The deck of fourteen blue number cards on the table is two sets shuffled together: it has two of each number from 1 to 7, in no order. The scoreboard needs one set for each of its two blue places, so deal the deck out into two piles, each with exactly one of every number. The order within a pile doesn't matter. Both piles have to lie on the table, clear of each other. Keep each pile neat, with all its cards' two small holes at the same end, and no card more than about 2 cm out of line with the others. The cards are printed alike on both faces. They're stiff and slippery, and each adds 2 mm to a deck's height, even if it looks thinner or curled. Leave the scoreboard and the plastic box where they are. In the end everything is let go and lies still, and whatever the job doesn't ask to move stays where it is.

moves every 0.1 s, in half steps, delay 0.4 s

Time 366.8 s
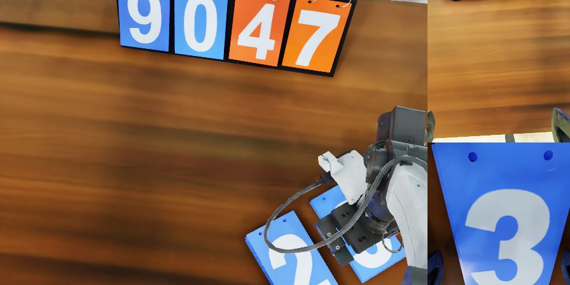C568 R556714299503600495589500546097 L428637310505586551599504484098

R428476464504506501500
R433474469504506501500
R431472471506508501500
R431472471506508501500
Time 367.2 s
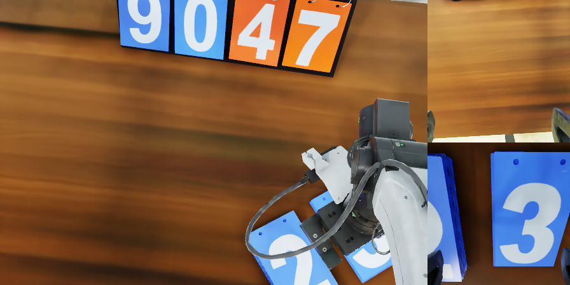C568 R549704299504600500588497548097 L428637310505586551599504484098

R433474469506508501500
R456494480506508501500
R479510489506508501500
R493520495504508501500
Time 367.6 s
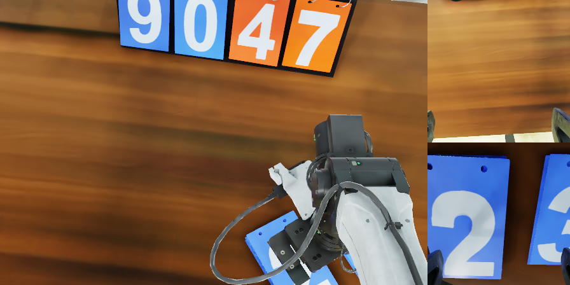C568 R537703292504600499587497549097 L428637310505586551599504484098

R494516499504506501500
R494514501
R494514501
R494514499
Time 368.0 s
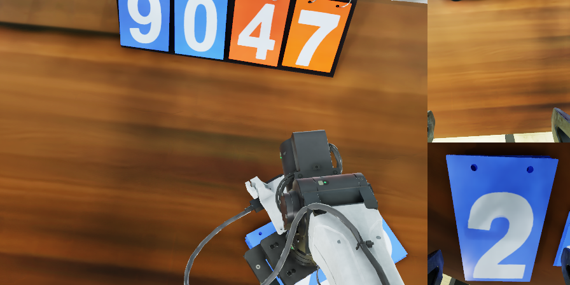C568 R531704289504600499588497548097 L428637310505586551599504484098

R494516499
R494514499
R494510499
R494506499
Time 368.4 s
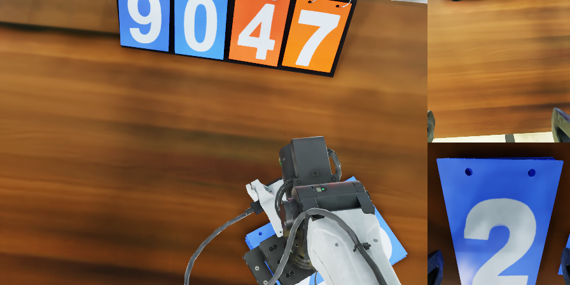C568 R531707289504600501589496546097 L428637310505586551599504484098

R494502499
R494500499
R494500499
R494498501
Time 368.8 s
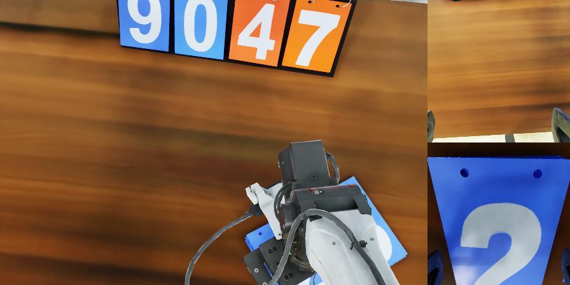C568 R531710289504600500589496546097 L428637310505586551599504484098

R494498501
R496498501
R496498501
hold
hold
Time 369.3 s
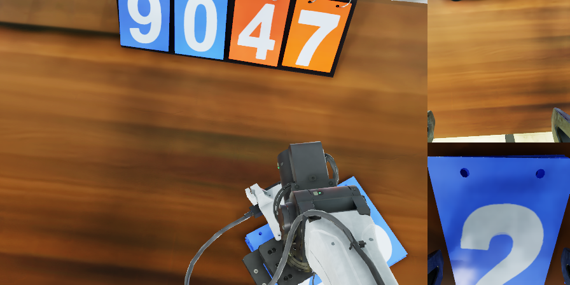C568 R531710288504600500589496546097 L428637310505586551599504484098

hold
hold
R499498506
R496498512
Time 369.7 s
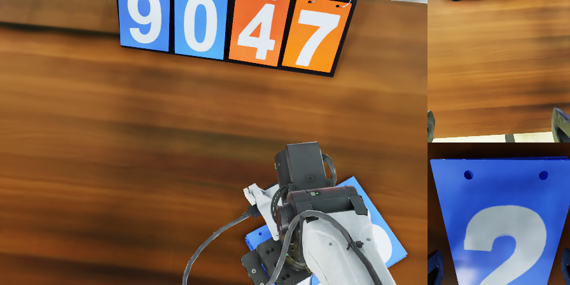C568 R530710288504600500589496546097 L428637310505586551599504484098

R496498512
R496498512
R498494512
R498494512
R498494514
R499494510
R499496506
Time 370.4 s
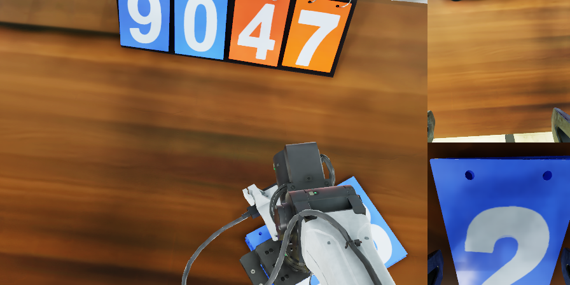C568 R530711288504600499589496546097 L428637310505586551599504484098

hold
hold
hold
R500500500500500500470
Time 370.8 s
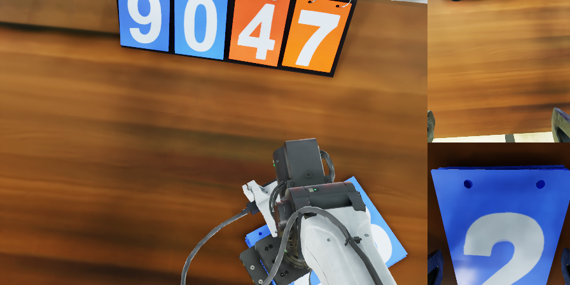C568 R530710290504600501589496546097 L428637310505586551599504484098

R500500500500500500470
R500500500500500500486
R500500500500500500494
R500500500500500500494
R500500500500500500494
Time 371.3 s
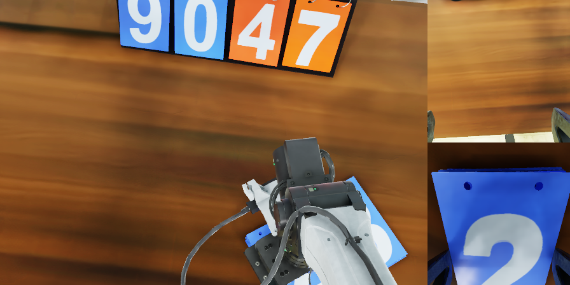C568 R530710290504600501589496546078 L428637310505586551599504484098

R499480508508500501504
R498460514516500502500
R525456521514500502500
R553456529510500501500
R574474536502498500500
R580490539
R578506538494492499500
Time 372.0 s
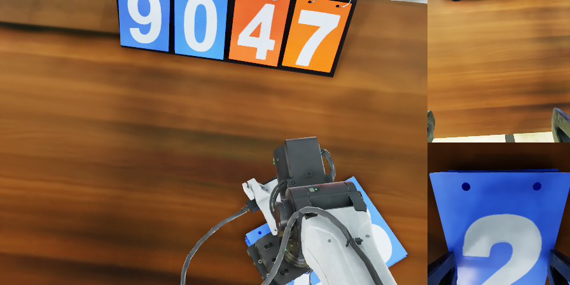C568 R530710290504600502589495546074 L428637310505586551599504484098

R577512532492492501500
R572510534492492501500
R565506529494492501500
R553506523496492499500
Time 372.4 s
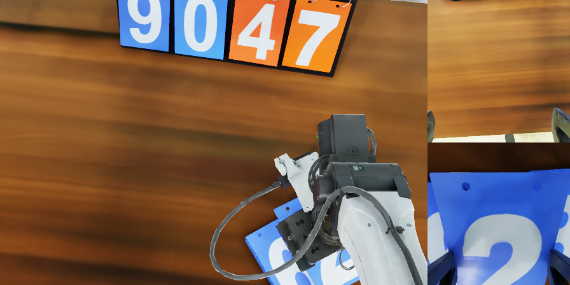C568 R539704297504600507590493542074 L428637310505586551599504484098

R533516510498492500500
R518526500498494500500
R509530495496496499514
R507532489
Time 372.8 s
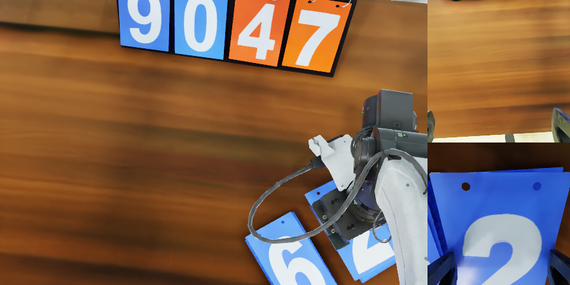C568 R552706304504600502590495543073 L428637310505586551599504484098

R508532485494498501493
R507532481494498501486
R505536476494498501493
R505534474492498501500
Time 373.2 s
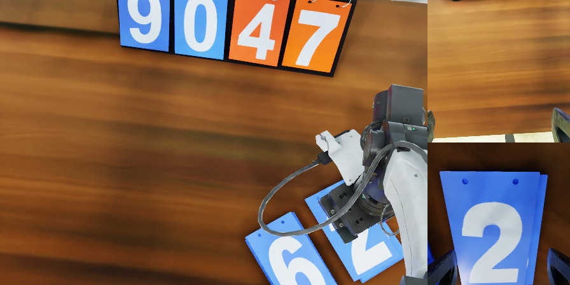C568 R554708306504600503589495545078 L428637310505586551599504484098

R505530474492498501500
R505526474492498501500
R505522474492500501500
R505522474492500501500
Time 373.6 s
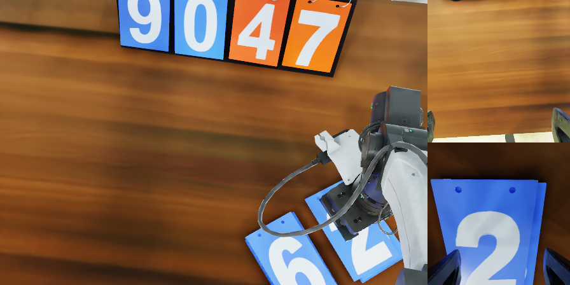C568 R555710308504600504589494545069 L428637310505586551599504484098

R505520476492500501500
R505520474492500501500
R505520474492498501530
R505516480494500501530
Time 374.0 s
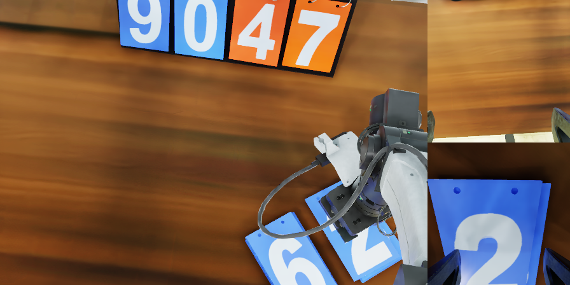C568 R555711307504600504589494546069 L428637310505586551599504484098

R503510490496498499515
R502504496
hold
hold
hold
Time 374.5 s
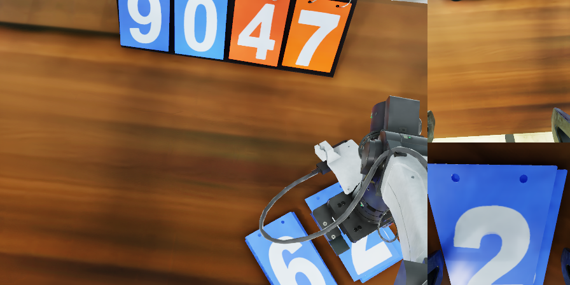C568 R555714305504600501589496546097 L428637310505586551599504484098

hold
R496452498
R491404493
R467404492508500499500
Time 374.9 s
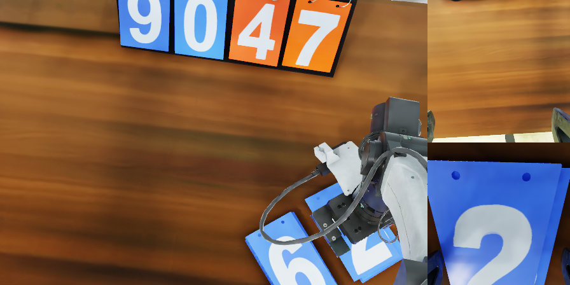C568 R555714304504600500589497546097 L428637310505586551599504484098

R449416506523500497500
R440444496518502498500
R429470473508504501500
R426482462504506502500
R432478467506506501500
